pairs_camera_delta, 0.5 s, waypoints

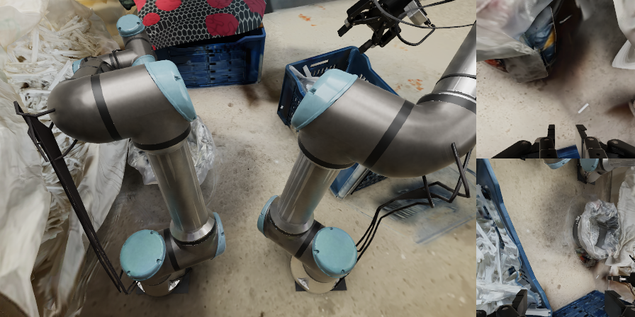R 301 -312 761, -59 43 68, -81 -29 -51, 88. L -308 -277 1110, 3 36 93, -98 -17 9, 27. Camera 934, 1 -53 -85

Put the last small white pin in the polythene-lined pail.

R: position x=+1 y=+0 z=-1 rotation rx=-0.5 ry=-0.4 rz=+0.2 grip=-1 | L: position x=-39 y=+19 z=+108 rotation rx=+2.6 ry=+4.7 rz=+10.1 grip=+1
